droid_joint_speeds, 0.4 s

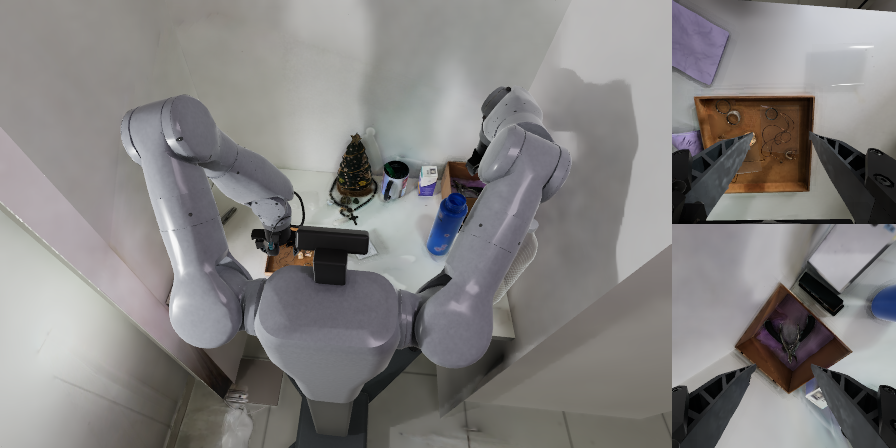R joints -140 69 90 -60 -81 -31 -48, 564 -386 176, 23 -8 -97, -62 75 -21, 64. L joints 127 75 -102 -124 -4 -20 -21, 301 171 46, -1 0 -100, -4 100 0, 70. Camera -249 -34 944, 59 5 -80, 9 -100 0

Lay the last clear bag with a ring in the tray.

[0.00, 0.00, 0.00, 0.00, 0.00, 0.00, 0.00, 0.22, 0.38, -0.10, 0.08, 0.94, 0.44, -0.64, 0.23, 0.15]
